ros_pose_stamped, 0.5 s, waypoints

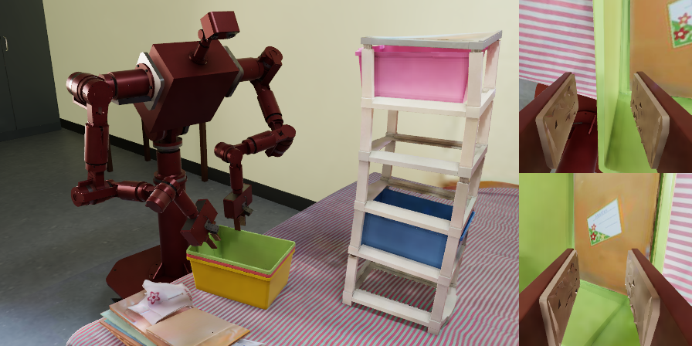R 315 -138 212, 8 51 -86, 40 -80 -44, 26. L 242 36 194, -4 10 -99, 38 -92 -10, 31. Camera 1510 -999 1000, -70 63 -34, 67 75 0
right_pose: {position: {x: 0.3154, y: -0.1376, z: 0.2123}, orientation: {x: -0.945, y: -0.189, z: -0.091, w: 0.253}}
right_gripper: {position: 0.0259}
left_pose: {position: {x: 0.2421, y: 0.0360, z: 0.1937}, orientation: {x: -0.980, y: -0.192, z: 0.010, w: 0.051}}
left_gripper: {position: 0.0306}

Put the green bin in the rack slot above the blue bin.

right_pose: {position: {x: 0.3236, y: -0.1264, z: 0.2021}, orientation: {x: -0.964, y: -0.196, z: -0.032, w: 0.179}}
right_gripper: {position: 0.0261}
left_pose: {position: {x: 0.2421, y: 0.0360, z: 0.1937}, orientation: {x: -0.980, y: -0.193, z: 0.012, w: 0.050}}
left_gripper: {position: 0.0301}
